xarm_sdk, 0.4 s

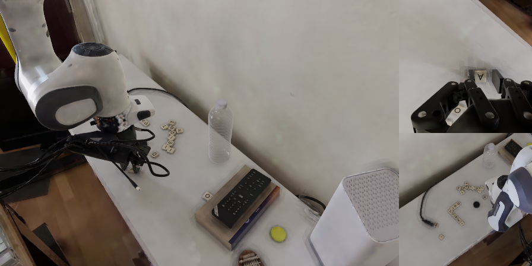R 357 -140 16, -1 0 -100, -47 88 1, 34. Camera 177 -588 575, 51 50 -70, 69 -73 -3
arm.set_servo_cartesian([356.7, -140.1, 16.1, 179.7, -0.2, -152.1])
arm.set_gripper_position(324)

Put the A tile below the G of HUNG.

arm.set_servo_cartesian([357.0, -142.0, 14.0, 179.9, -0.3, -152.1])
arm.set_gripper_position(323)
